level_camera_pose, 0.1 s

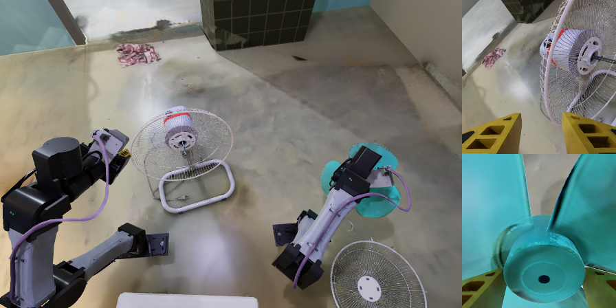R 421 749 318, 58 75 32, 10 32 -94, 61. L -307 545 325, 19 51 84, 80 42 -43, 34. Camera 1088, -1 87 49, 100 1 0
R605687329558575532510532406061 L423636331519551584580542457034

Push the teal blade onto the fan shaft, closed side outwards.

R593682337555570546532534411047
